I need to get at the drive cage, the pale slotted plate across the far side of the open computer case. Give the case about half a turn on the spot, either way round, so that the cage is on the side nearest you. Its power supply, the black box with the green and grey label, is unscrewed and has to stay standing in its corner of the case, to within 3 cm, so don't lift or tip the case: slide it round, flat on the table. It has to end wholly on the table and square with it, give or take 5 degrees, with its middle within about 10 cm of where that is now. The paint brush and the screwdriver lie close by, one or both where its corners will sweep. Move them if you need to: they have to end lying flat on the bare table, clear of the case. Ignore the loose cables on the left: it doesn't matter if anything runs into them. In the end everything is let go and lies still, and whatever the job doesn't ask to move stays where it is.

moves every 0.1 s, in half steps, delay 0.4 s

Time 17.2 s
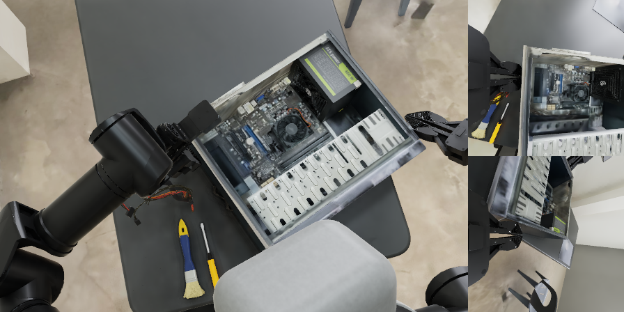C576 R600752333441558557568498573000e636692212 L479760311523596516560499420000e420687245

R467500431501496506500e466498439 L508490550e509468532
R462498435501496506500 L508488550502500498500
R465498441501496506500 L513490543
R468496450 L518490538503500496500
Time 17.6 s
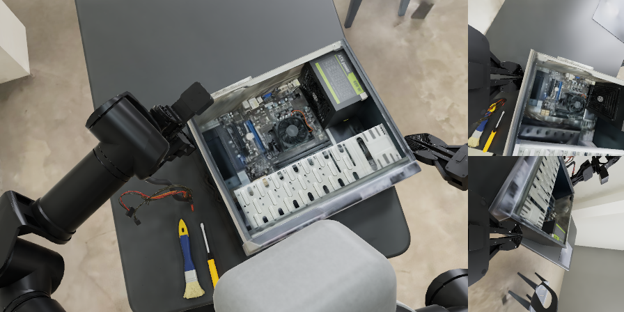C576 R599753320440556557568498573000e633691200 L475760320523596518563499422000e421684249

R472498465 L520492526
R474496473 L521492520
R478496484 L522492512501504496500e502486511
R481496491 L523492506e501488508
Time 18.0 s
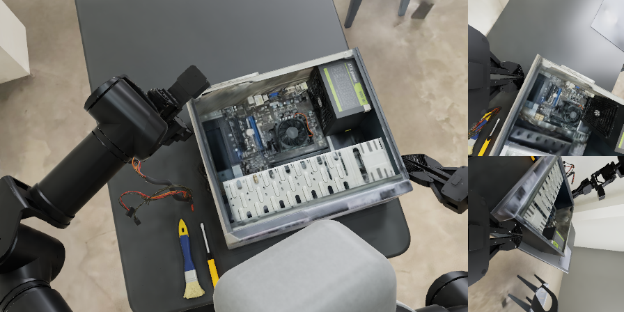C576 R595754309439554558568499573000e628689190 L473759328521596519565500424000e423679254

R483496493 L524492504503504496500
R483496493 L524492504503504494500
R483496493 L524492502503504494500
R483496493 L524492502501504494500
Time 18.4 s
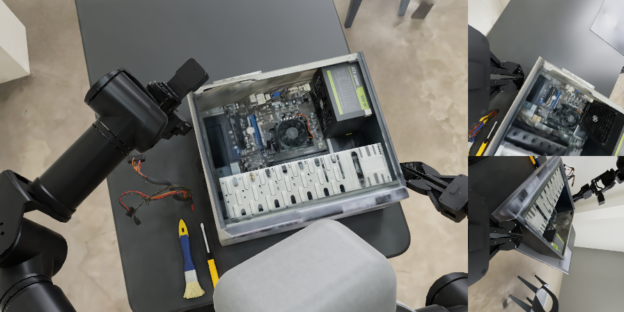C576 R594754305439554558568499573000e626688187 L473759331521596519566501425000e424677255

R483496493 L524492502
R483496493 L524492502
R483496493 L524492502
R483496493 L524492502
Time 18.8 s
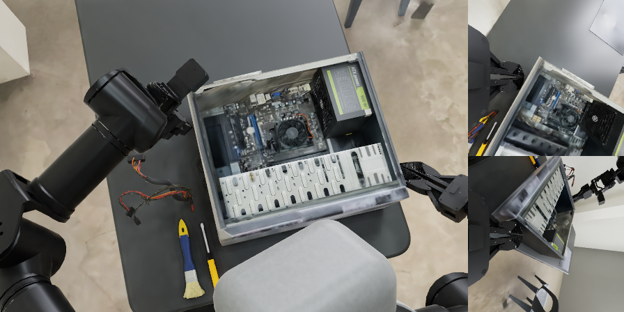C576 R594754305439554558568499573000e626688187 L473759331521596520565501424000e424677255

R492496497 L510490500
R504494499 L497490495
R525488506 L476480488502502498514
R544482514 L453476478500500500507
R557470522502502498531 L447460467500500500532
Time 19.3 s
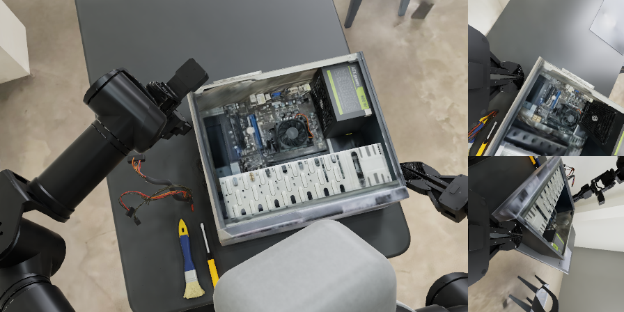C576 R594754305439554558568499573000e626688187 L473759331522596519565500424000e423677255

R559460524502502500531 L448446459502500500528
R560450527502500500540 L455436454502500500540
R558446526500500498540 L455432454502500500539e450454459
R549454523500500498540 L464442463502500500540e459454467
